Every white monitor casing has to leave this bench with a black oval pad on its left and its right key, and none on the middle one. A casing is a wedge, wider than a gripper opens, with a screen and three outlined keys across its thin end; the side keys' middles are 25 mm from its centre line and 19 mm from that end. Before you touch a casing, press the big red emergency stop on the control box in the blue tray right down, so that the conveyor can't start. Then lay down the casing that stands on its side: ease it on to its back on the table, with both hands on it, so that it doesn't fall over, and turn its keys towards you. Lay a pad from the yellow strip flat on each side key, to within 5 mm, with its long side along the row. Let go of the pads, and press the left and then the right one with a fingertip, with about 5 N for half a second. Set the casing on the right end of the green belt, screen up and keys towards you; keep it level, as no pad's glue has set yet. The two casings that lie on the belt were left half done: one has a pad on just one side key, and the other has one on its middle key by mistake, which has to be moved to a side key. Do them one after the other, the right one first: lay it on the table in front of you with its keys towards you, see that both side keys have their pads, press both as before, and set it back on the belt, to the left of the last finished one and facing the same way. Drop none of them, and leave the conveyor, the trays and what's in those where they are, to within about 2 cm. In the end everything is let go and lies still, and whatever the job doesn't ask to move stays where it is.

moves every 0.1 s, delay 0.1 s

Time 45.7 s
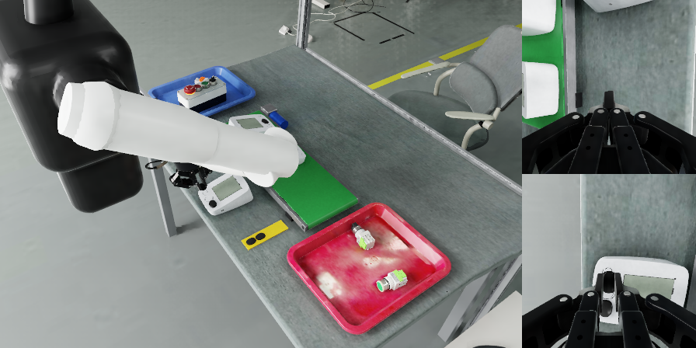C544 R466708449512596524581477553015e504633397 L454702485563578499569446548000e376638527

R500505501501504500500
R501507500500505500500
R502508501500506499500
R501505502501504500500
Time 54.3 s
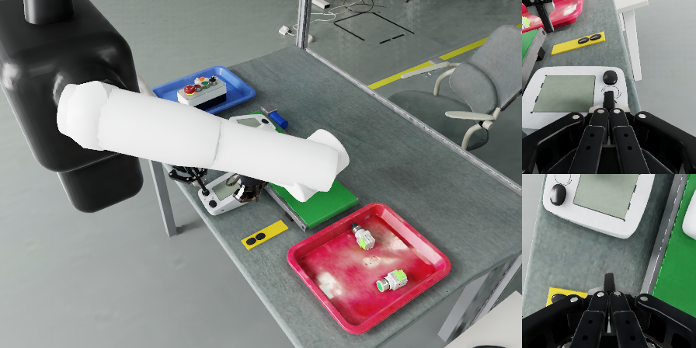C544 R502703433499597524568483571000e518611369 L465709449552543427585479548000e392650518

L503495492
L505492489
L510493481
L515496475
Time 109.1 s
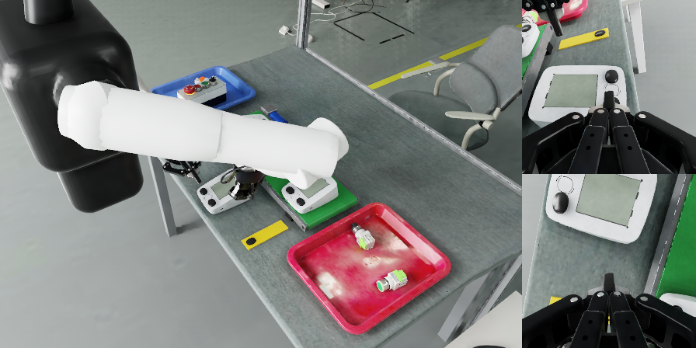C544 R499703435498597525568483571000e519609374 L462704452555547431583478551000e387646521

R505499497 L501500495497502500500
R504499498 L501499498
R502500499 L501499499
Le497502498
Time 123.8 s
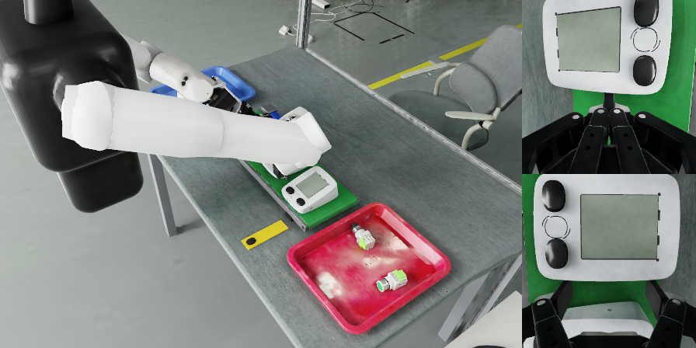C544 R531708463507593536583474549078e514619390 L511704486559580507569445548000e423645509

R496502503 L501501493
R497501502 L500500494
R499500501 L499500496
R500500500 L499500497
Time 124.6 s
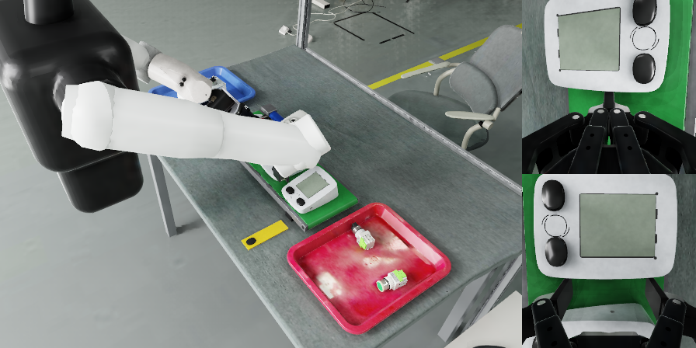C544 R531709463506593537583475550078e514619390 L510705486560580505569445547000e422646510

R501500497
R501500498
R502500498
R502500498
R502500498
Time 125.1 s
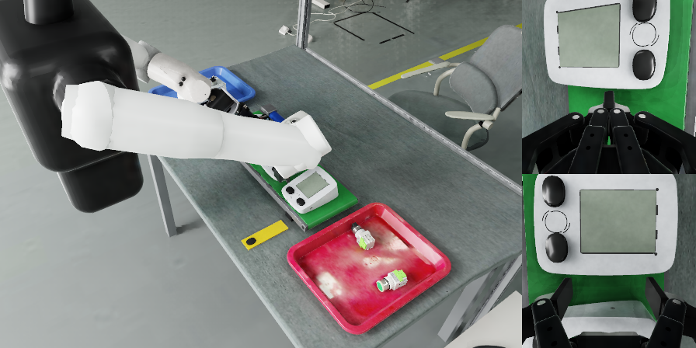C544 R531709462506593537583475550078e514619389 L510705486560580505569445547000e421646510

R501500499
hold
hold
hold
R500491497503500499460 L492489500499499502540
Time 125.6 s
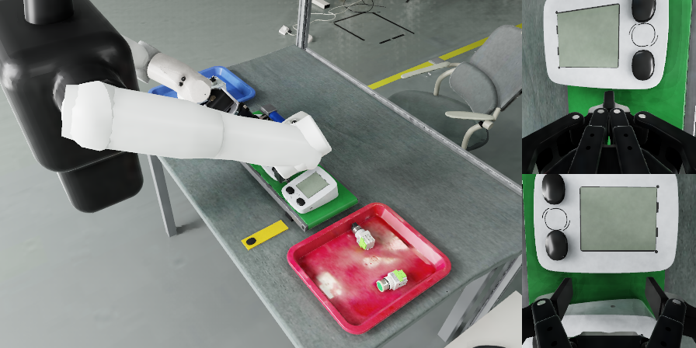C544 R531709462506593537583475550078e514619388 L510705486560580505569445548000e421645511

R499482494507501499460 L483477499498499503540
R499481495509502499460 L485470503498500504540
R496484499509502499460 L488468507497500505532
R493487501508502499466 L494468508498499503519
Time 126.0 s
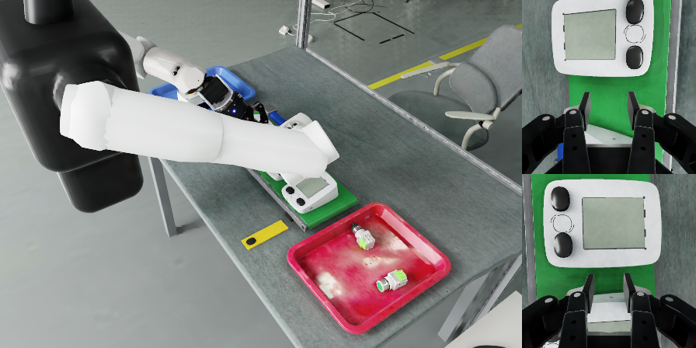C544 R530702461508588546583469546026e516617382 L504695485555584502572452550048e418643515

R489492505509502499483 L494470513498499503509
R486495510509502499500 L494469516497500504500
R485498510508501500500 L495471519499500504500
R484498512508501500500 L493480524499500504500
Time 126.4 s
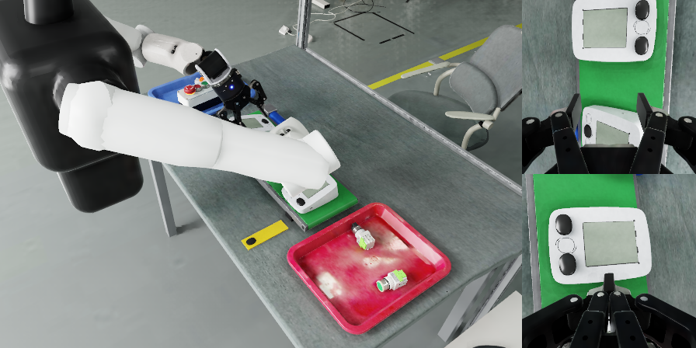C544 R526699464511582557584461539000e516618377 L501683490549587498575459552062e417638521

R482499515509502499500 L489488530498500504500
R480500516508501500500 L488492532498499504500
R479501516508501500500 L487495533498498504500e487478519
R480499517509502499500 L486498534498499504500e487476520
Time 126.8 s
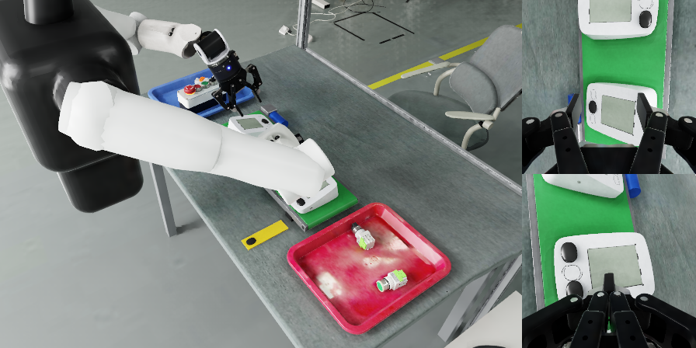C544 R521698470515574566584456532000e514623378 L496679500544590493577466554062e413632528

R478500516508501500500 L487498536499499504500
R479500517509501500500 L487504533498499504500
R479499518510501500500e488521504 L487510532498499505500
R479500516508501500500e488520504 L487510530498499505500e494482510
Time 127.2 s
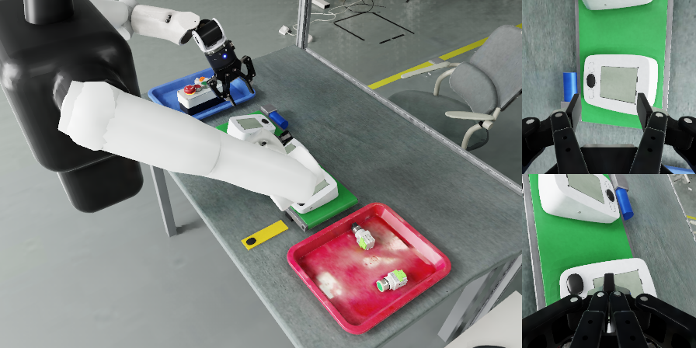C544 R514697477518564575583450523000e511628380 L490680513538592490579473555062e408625533

R481501514508501501500 L491517522498499504500e500484507
R483500514507501500500 L494520520499499504500
R485501512506501500500 L495521512499500504500
R487500511505501500500 L497518507499500503500
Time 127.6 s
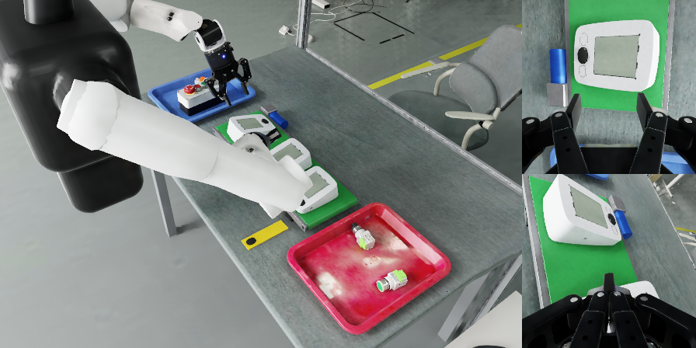C544 R508696483519556581583447516000e507635382 L486687521532594487580480557062e407621535

R492500506503501500500 L498511503e507490502
R493500505503500500500 L498510502e508487503
R494500506503501500500 L500506507501500501500
R493500506503501500500 L499508506
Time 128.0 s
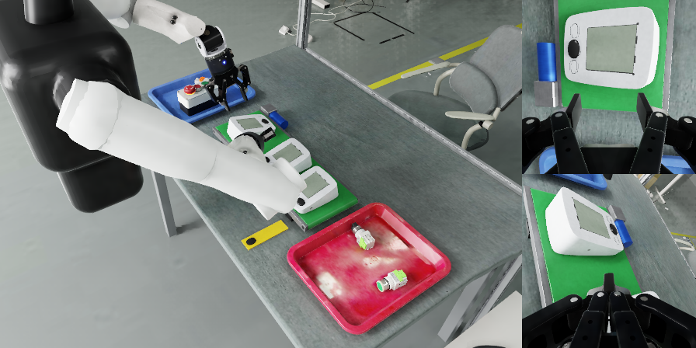C544 R505696485521551583583446513000e505637383 L485693523530594485580483557062e409619535

R494499505 L500507502499500501500
R495500504502500501500 L499508501e508491500
R496499505 L499508502e510488501
R495500504502501500500 L501503505501501501500
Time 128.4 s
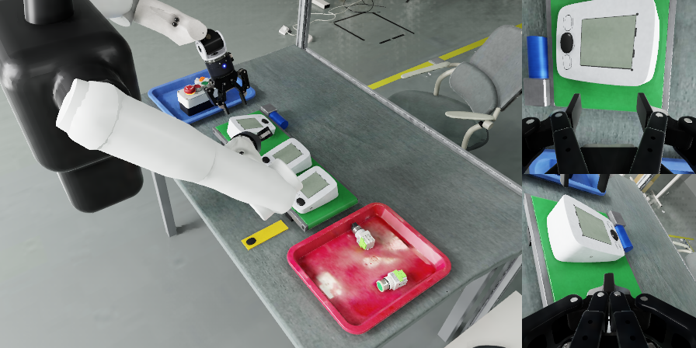C544 R503696487521549585583446511000e504639384 L484696523529594484580486558062e411618535

R495499504 L501504503
R496501503 L501503501
R498500502
Le505494500
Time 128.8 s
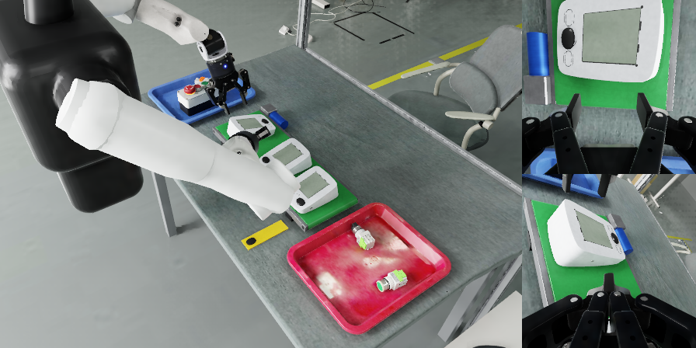C544 R502696488522548585583446509000e503640385 L484697525528595484581486558062e413617535

R498500501 Le505494500
R498500501 L502498501
hold
hold
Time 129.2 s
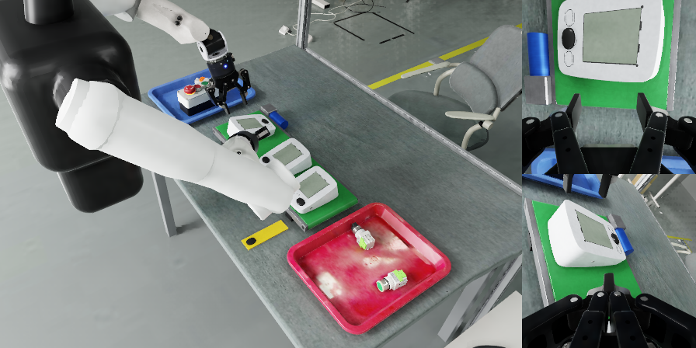C544 R502696488522548585583446509000e503640385 L485697525528595484581486557062e414615535

hold
hold
hold
hold
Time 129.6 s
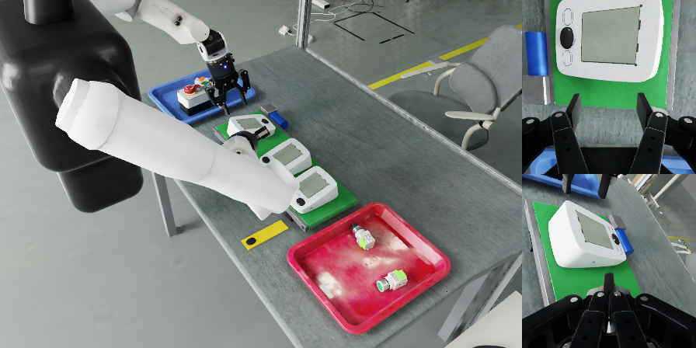C544 R501696488521548585583446509000e502640386 L484698525528595484581486557062e414616535

hold
R500510501497500502500 L500511499
R500520501494500505500 L501521499
R498523503493500506500 L499526496
R498522503493500506500 L500525496
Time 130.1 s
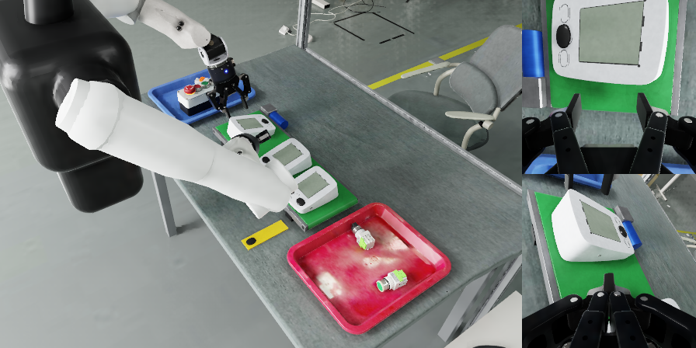C544 R502702488520554582586450512000e502641387 L485703525528595484581485557062e415618533

R496512505496500504500 L501516494e512501494
R496504507 L502507493e511495496
R496502505 L505499495
R497501502 L505500493
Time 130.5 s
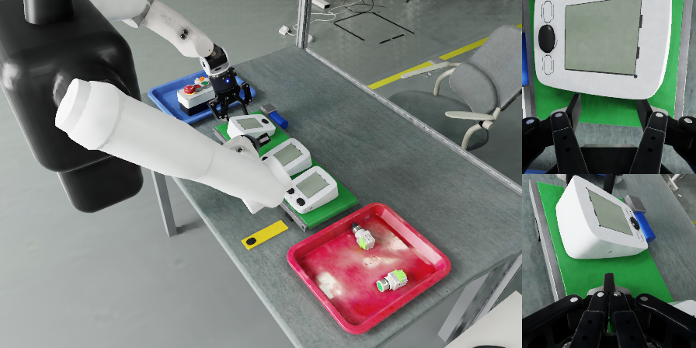C544 R500706490517558579588454514000e500642390 L486708523528595484581486557062e419619531

L505500492500501501500
R499500501 L505500491500502500500
L505500492
R499500502 L504500492500502500500e510493497
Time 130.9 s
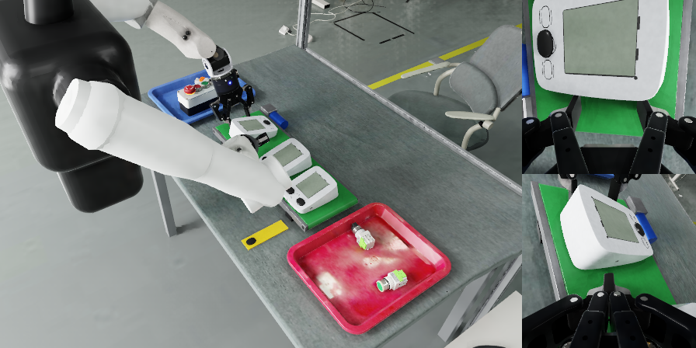C544 R500706491517558579588455514000e499642391 L487708520527595484581486556062e421619530

L504500491e511492497
R500500502 L506499491
R500500502 L505499491499502500500
R499499502 L504499492
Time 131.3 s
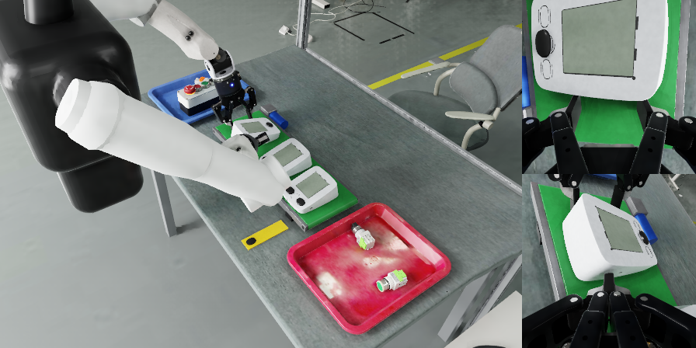C544 R500707491517558579588455514000e499642392 L489708517527595484582486555062e424617529

R498498503 L504499491
R497496505 L504499490
R497494505 L504496489e507493498
R496491506 L504494489e507490499
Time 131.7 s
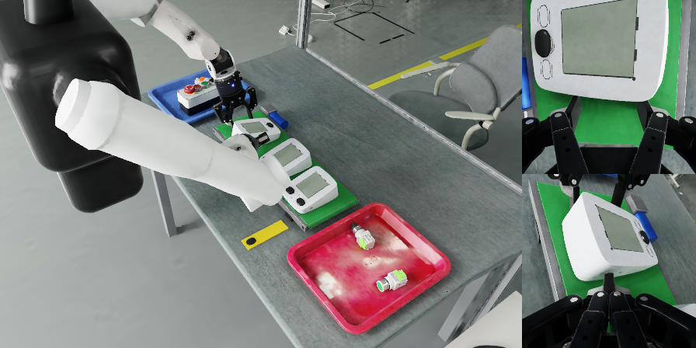C544 R500707491518559578588455514000e499642392 L489708517526595485582486555063e425617529

R496484506 L504487490
R496478505 L505482489498502499500
R496483505 L504487489497502499500
R497490506 L504493490497501499500
